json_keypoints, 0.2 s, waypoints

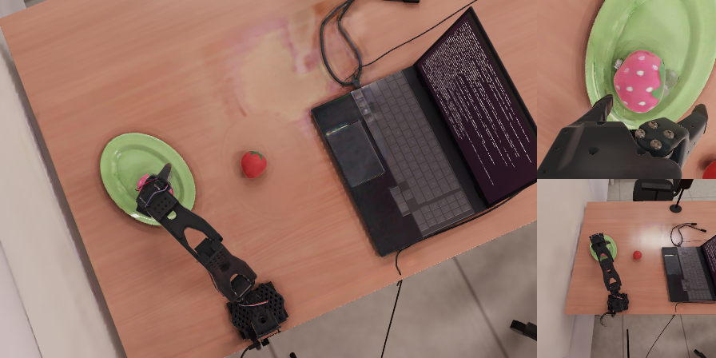R 266 89 65, 17 7 -98, 62 -79 6, 75. Camera -96 15 1587, 19 -9 -98, -44 -90 0
{"arm": {"points": [245.3, 80.6, 183.3, 236.8, 126.0, 62.7, 295.5, 51.3, 68.0]}}

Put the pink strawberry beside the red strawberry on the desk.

{"arm": {"points": [253.2, 88.0, 183.9, 249.7, 136.2, 64.3, 303.4, 58.4, 68.8]}}
